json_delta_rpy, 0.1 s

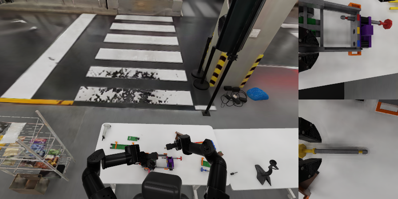R 585 -239 48, 39 1 -92, 90 21 38, 33. L 380 -9 87, -2 -51 -86, -100 4 0, 12. Camera -95 78 1398, 69 -4 -72, -2 -100 3

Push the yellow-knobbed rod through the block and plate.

{"right": {"position": {"x": 1.3, "y": -0.4, "z": -3.8}}, "left": {"grip": 0.00}}
